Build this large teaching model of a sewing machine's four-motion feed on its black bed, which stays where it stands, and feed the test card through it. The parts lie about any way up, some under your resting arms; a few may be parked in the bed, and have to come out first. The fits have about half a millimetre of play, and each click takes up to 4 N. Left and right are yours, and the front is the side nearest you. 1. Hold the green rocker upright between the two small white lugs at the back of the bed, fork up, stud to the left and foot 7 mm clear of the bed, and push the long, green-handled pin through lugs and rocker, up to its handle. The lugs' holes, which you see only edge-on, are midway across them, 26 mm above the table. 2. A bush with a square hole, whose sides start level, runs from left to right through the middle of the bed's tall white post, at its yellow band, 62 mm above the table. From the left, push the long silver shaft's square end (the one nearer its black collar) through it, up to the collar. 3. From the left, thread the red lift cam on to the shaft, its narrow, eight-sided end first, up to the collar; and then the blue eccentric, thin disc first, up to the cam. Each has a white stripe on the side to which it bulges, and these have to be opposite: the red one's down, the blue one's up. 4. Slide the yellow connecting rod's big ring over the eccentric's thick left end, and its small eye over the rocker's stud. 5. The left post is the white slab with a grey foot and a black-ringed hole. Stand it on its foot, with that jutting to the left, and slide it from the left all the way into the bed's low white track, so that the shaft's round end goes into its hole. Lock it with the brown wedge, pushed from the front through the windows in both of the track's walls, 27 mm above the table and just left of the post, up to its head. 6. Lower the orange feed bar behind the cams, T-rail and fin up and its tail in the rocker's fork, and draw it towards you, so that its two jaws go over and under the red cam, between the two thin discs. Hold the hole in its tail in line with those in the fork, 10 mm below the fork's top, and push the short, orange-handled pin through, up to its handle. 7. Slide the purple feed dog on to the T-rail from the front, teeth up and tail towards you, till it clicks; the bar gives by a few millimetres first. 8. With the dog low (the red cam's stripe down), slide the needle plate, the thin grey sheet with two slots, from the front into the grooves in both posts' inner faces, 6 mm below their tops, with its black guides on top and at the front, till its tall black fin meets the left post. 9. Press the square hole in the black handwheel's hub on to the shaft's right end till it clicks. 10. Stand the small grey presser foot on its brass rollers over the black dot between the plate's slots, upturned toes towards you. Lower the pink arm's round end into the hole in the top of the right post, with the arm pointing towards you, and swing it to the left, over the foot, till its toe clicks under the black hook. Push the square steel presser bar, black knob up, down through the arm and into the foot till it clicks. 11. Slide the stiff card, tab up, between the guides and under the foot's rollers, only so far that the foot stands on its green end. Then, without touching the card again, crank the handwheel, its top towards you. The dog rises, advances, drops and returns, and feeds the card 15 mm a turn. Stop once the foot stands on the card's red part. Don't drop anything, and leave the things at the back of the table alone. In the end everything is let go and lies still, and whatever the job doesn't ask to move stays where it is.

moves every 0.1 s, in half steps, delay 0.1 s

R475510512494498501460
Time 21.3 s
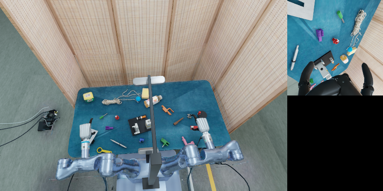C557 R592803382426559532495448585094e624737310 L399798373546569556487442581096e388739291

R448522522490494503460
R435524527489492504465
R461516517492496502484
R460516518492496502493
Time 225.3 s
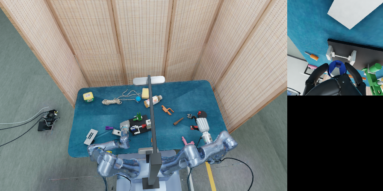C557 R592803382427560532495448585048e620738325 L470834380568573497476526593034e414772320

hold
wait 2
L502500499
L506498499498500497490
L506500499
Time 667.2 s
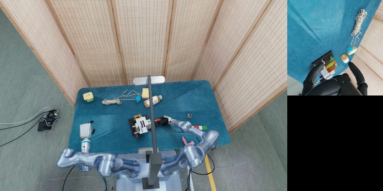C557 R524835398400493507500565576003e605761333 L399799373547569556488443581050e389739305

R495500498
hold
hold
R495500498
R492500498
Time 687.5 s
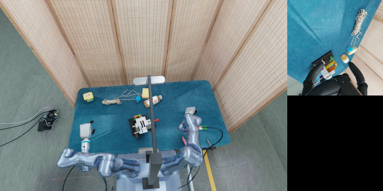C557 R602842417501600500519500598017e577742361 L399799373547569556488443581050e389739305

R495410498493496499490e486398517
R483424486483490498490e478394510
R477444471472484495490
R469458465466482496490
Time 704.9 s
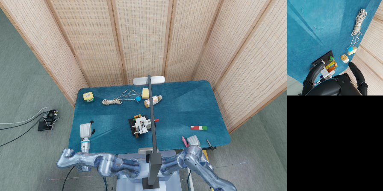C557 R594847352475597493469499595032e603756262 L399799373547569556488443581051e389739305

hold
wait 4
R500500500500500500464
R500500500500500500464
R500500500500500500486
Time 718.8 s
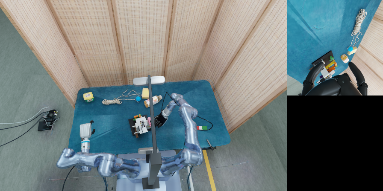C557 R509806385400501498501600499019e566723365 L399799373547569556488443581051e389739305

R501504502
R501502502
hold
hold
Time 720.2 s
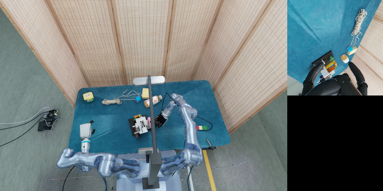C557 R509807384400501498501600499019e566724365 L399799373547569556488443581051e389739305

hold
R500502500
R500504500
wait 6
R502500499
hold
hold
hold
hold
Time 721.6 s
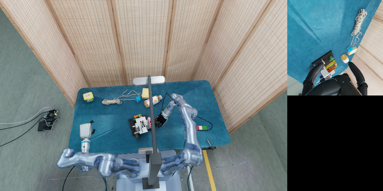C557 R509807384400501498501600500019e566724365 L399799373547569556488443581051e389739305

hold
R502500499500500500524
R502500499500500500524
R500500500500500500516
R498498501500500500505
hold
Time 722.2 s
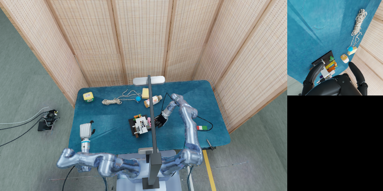C557 R510807384400501499501600500031e566724365 L399799373547569556488443581051e389739305

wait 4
R504498500
R510500501
R515500503
R515500503
R510500501
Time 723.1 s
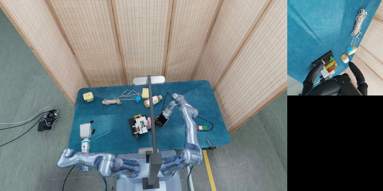C557 R512807385400501499501600500032e567724365 L399799373547569556488443581051e389739305

R504500500
hold
hold
hold
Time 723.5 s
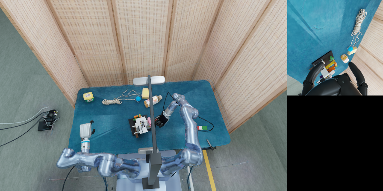C557 R512807385400501499501600500032e568724364 L399799373547569556488443581051e389739305

hold
R505492502491512496540
R510484501483526491540
R511478499481530490529
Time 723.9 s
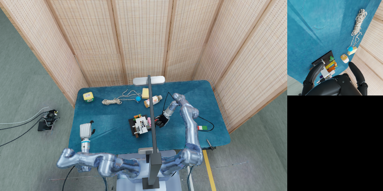C557 R514805385400505508504600493066e569721364 L399799373547569556488443581051e389739305

R507478501483530491513
R508478502483532491507
R508478502483532489500
R508478502483530489500
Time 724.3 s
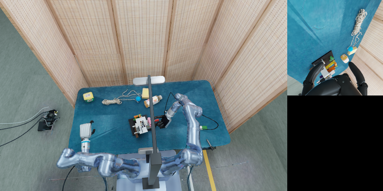C557 R516801385406515530509597478076e571714363 L399799373547569556488443581051e389739305

R505476502483530491500
R505476502481530490500
R505478502481530490500
R490486494490518494500
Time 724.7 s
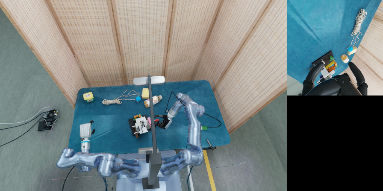C557 R517798385415526545510593464076e571708361 L399799373547569556488443581051e389739305

R476494490
R470496491
R472498490
R468496492
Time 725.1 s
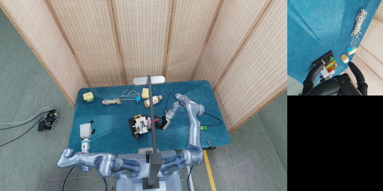C557 R513797383418529549510592461076e569704360 L399799373547569556488443581051e389739305

R468498495
R468498495
R468500495
R465498499
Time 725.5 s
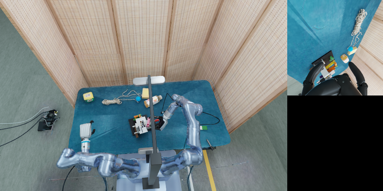C557 R508797383418529549510592462076e567704360 L399799373547569556488443581051e389739305

R465498503
R479498503
R482500501
R480500504
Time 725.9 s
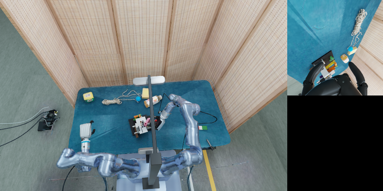C557 R504797383418529549510592462076e564704361 L399799373547569556488443581051e389739305

R478498505
R485498502
R488498502
R485498506
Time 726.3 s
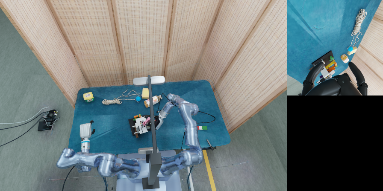C557 R501797384418529549510592462076e562705361 L399799373547569556488443581051e389739305

R482498505
R484498504
R488498502
R493500499
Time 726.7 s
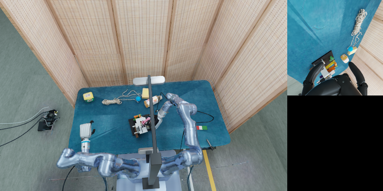C557 R499797386418529549510592462076e560707361 L399799373547569556488443581051e389739305

R495500498
R495498498
R496498497
R496498497
R495498498
R496498500
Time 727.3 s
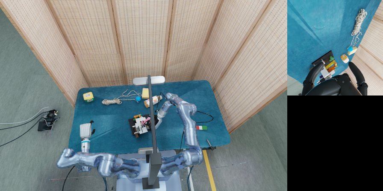C557 R498797386418529549510592462076e560707362 L399799373547569556488443581051e389739305

R496498500
R496498500
R497498499
R496498497
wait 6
R499500503
R498500505
R498500505
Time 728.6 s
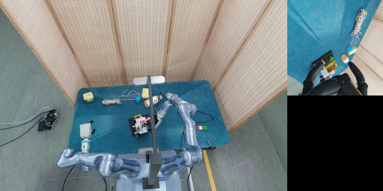C557 R498796386418529549509592462076e560707362 L399799373547569556488443581051e389739305

R497502504
R497502504
R499502503
R499502503
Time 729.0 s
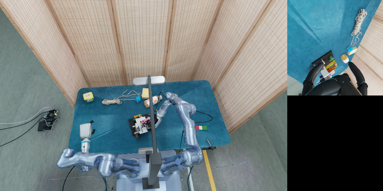C557 R498796387418529549509592462076e559708362 L399799373547569556488443581051e389739305

R500502504
R500502504
R499502503
R497502504
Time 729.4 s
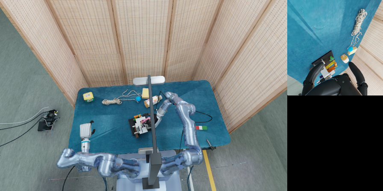C557 R497796388418528549509592462076e559709362 L399799373547569556488443581051e389739305

R497502504
R499502503
R499502503
R500502504
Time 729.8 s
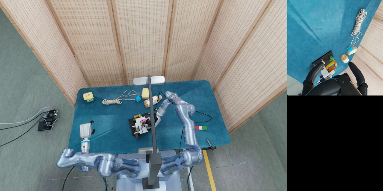C557 R497796389418528549509592462076e558710362 L399799373547569556488443581051e389739305

R499502503
R499502503
R497502504
hold
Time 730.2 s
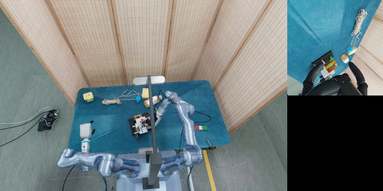C557 R497796390418529549509592462076e558710363 L399799373547569556488443581051e389739305

hold
hold
hold
R500502504
R500500504
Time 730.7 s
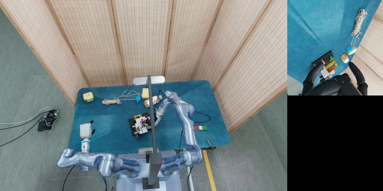C557 R496796390417529548509592461076e558711363 L399799373547569556488443581051e389739305

R499500507
R499500507
R499500507
R499500507
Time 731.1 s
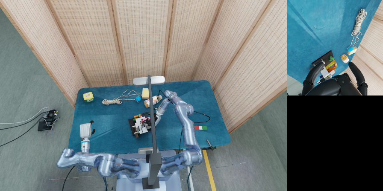C557 R496796390417529548509591461076e557712363 L399799373547569556488443581051e389739305

R500500500500500500500
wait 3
R499500503
R498500505
R498500505
R498498505
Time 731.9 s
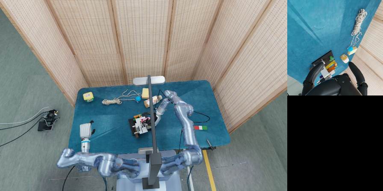C557 R496796390417530548510591460076e557713363 L399799373547569556488443581051e389739305

R498498505
R498500505
R498500505
R498498505
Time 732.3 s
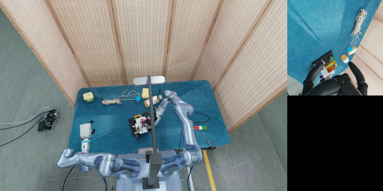C557 R496796390417530548510591460076e557712363 L399799373547569556488443581051e389739305

R498498505
R498500505
R498500505
R498498505
R503488489
R509478475
R505482481
R501492497
hold
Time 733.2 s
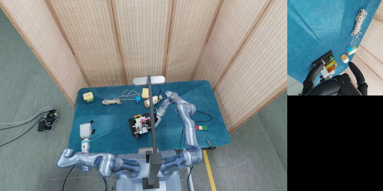C557 R497794387417529548509592461076e559707361 L399799373547569556488443581051e389739305

hold
hold
R509472509505500502460
R519446517514502504460
R529448539524504507479
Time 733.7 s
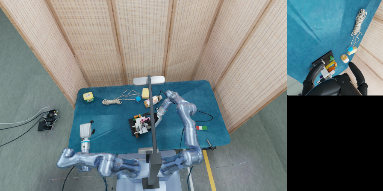C557 R498790388417527549508593463050e561705361 L399799373547569556488443581051e389739305

R535462551532504508500
R530478543524506505500
R536490540524506503500
R547500543530504501500
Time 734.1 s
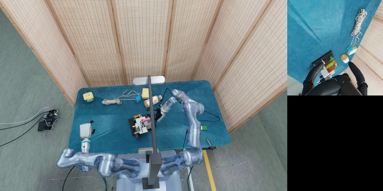C557 R504783396418513555503598481040e568697357 L399799373547569556488443581051e389739305

R541502537522504499500
R543510531520504496500
R550520529527504494500
R553520530524506494500
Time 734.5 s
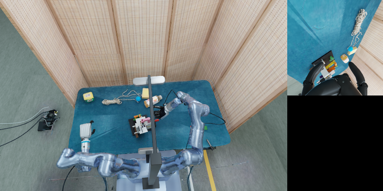C557 R512784403419504558504600499040e573695355 L399799373547569556488443581051e389739305

R552520524521504493500
R559524520524502489500
R563528518523504487500
R561526514522504486500
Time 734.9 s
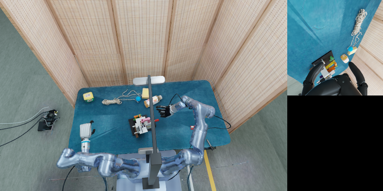C557 R525789408420499560511598517040e580694352 L399799373547569556488443581051e389739305

R563528511522502486500
R567530509521502484500
R569530505518504483500
R566528500515502482500
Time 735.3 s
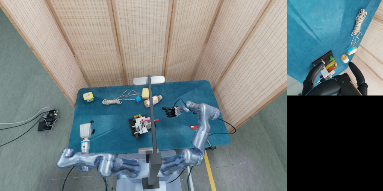C557 R538795409421499561522592531040e585694350 L399799373547569556488443581051e389739305

R570528498516502480500
R545518498508502486500
R544520494508502486500
R556524490510500481500
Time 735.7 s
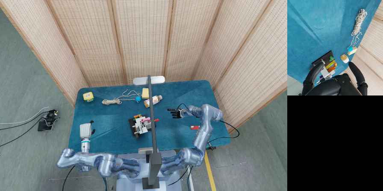C557 R548800409421502562533586539040e589695349 L399799373547569556488443581051e389739305

R570530486511502478500
R546518493508502486500
R545520486506502485500
R557524482506500478500
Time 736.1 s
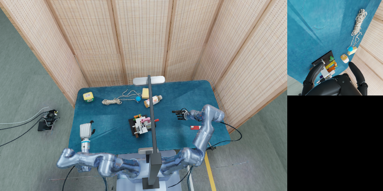C557 R559804407423508563543579543040e590695348 L399799373547569556488443581051e389739305

R568528478507500476500
R541518487504500486500
R542518481501500486500
R554522474502500478500
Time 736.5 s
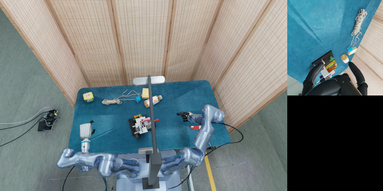C557 R569808403424516563553571546040e591696348 L399799373547569556488443581051e389739305

R566528470504500475500
R540518482503500485500
R540516478500500484500
R549520468500500479500
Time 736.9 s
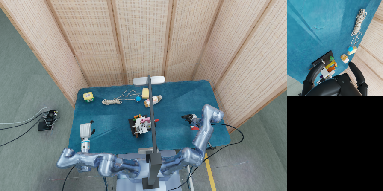C557 R579812399427525564562562547040e590698350 L399799373547569556488443581051e389739305

R561524462499502478500
R541516475498500485500
R541516475498500485500
R550518466497500479500
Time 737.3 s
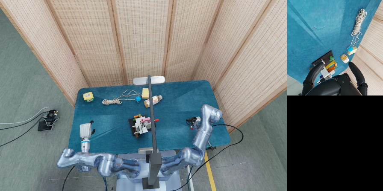C557 R588815394431533564569555547039e590700351 L399799373547569556488443581051e389739305

R561522457495502475500
R538514474498500485500
R537512472497500486500
R550516463494500481500
